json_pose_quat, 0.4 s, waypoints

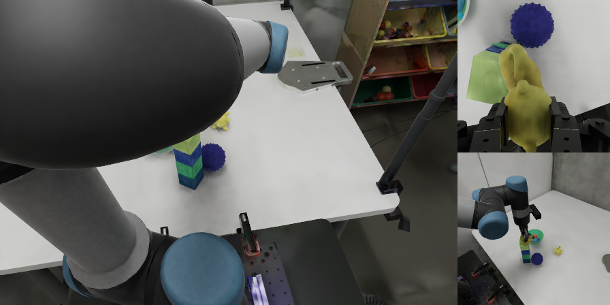R 415 -47 301, -1 0 -100, -38 -93 0, 27. Camera -199 4 864, 63 -12 -76, -19 -98 0
{"arm": {"position": [0.415, -0.047, 0.301], "rotation": [0.001, 0.981, -0.191, -0.004], "gripper": 0.027}}

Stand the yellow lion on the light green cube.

{"arm": {"position": [0.415, -0.003, 0.275], "rotation": [-0.001, 0.973, -0.231, -0.002], "gripper": 0.000}}
